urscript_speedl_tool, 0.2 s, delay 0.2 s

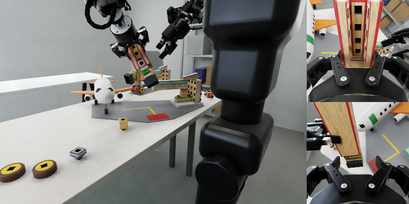R 25 15 751, -64 71 -29, 18 50 84, 82. L -67 15 710, 21 55 81, 88 -46 8, 64. Camera 296, 0 29 96, 100 0 0

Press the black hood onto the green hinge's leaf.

speedl(in_tool([-0.019, 0.051, -0.021, -0.02, -0.21, 0.68]), a=5) # right
rq_move(13) # right
speedl(in_tool([0.001, 0.007, -0.002, -0.02, 0.03, 0.69]), a=5) # left
rq_move(188) # left
